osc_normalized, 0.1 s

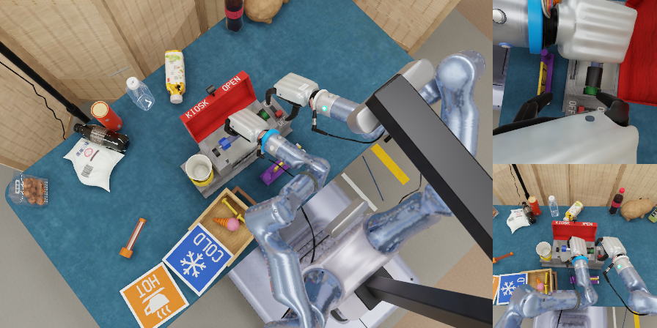R 436 -137 234, -4 42 -90, 100 9 0, 62, tips -1 62 132, 0 141 139, -11 89 83, -29 88 79, -49 93 78. L 478 -32 142, 14 12 -98, 99 -6 14, 21, tips 8 72 133, 10 117 139, 16 85 84, 33 86 78, 51 92 73. Camera 204 194 1292, 16 -15 -98, -66 -75 1

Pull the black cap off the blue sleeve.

[0.000, 0.000, 0.000, 0.000, 0.000, 0.000, -0.14, 0.000, 0.000, 0.000, 0.000, 0.000, 0.000, 0.000, 0.000, 0.000, 0.000, 0.000, 0.000, 0.000, 0.000, 0.000, 0.004, 0.011, 0.031, 0.077, -0.010, 0.001, 1.00, 0.000, 0.000, 0.000, 0.000, 0.000, 0.000, 0.000, 0.000, 0.000, 0.000, 0.000, 0.000, 0.000, 0.000, 0.000]
